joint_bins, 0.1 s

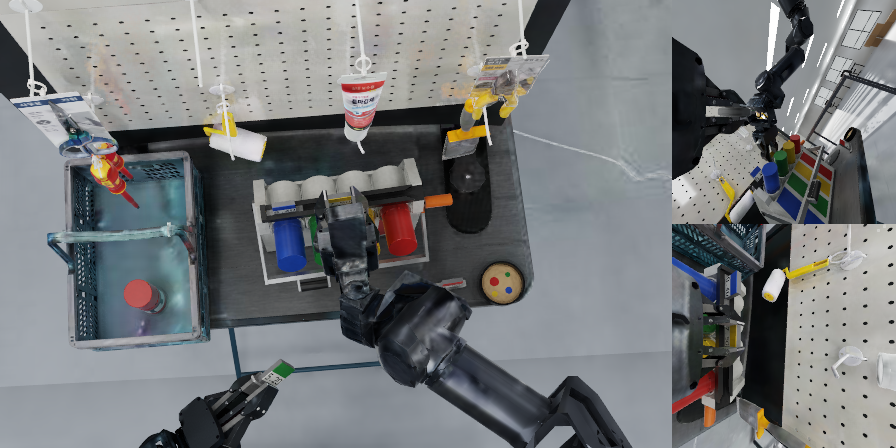R joints -45 -16 58 -81 -66 27 -50, 626 -12 249, 86 9 -50, 11 -99 2, 34. L joints 25 19 -4 -109 -135 -2 49, 358 107 274, 57 -78 26, 78 42 -47, 14. Camera 280 4 1603, 22 -1 -97, -4 -100 0

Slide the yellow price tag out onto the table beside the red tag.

129 121 126 125 127 128 131 77 128 128 128 128 128 128 128 0
